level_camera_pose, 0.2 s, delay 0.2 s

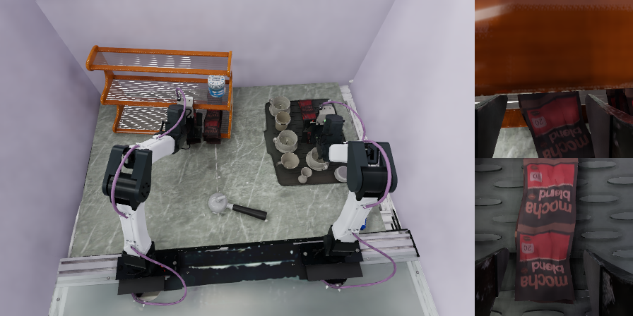R 314 932 597, -5 54 84, 100 1 6, 79. L -196 916 607, 10 60 79, 99 0 -12, 81. Camera 957, 0 89 45, 100 0 0
R579733399495554584600501506079 L451729402510560579599500488081

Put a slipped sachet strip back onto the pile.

R579733399495554584600501506078 L451729402510560579599499488076
